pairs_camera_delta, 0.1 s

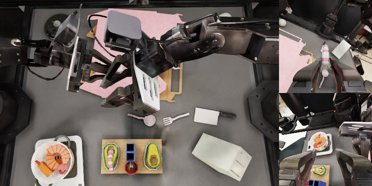R -67 2 398, -79 40 46, -10 -83 54, 36. L -58 -53 507, 94 18 27, 4 76 -65, 14. Camera 698, -1 -24 -97

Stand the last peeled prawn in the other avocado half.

R: position x=+31 y=-22 z=+8 rotation rx=-2.4 ry=-2.0 rz=+0.0 grip=+1 | L: position x=+0 y=+0 z=+0 rotation rx=+0.1 ry=+0.0 rz=+0.1 grip=-14
